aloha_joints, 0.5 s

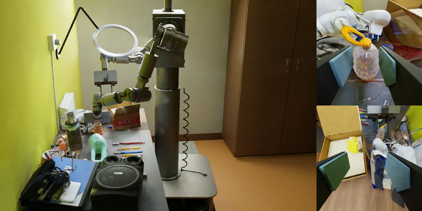R joints 138 -79 -107 -47 64 96 -93, 410 -145 202, -12 68 -72, 98 18 0, 59. L joints -110 -89 135 -54 -77 38 82, 440 78 84, 17 -81 -57, -98 -20 -1, 39. Torso joints 123. Base. Camera 67 1986 883, 0 -94 -34, -100 0 0
[-1.917, -1.558, 2.362, -0.935, -1.348, 0.659, 1.434, 0.48, 2.416, -1.382, -1.869, -0.814, 1.115, 1.672, -1.616, 0.72, 0.123, 0.000, 0.000, 0.000]

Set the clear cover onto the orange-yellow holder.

[-1.917, -1.558, 2.363, -0.934, -1.348, 0.659, 1.434, 0.65, 2.416, -1.382, -1.869, -0.814, 1.115, 1.672, -1.616, 0.74, 0.123, 0.000, 0.000, 0.000]
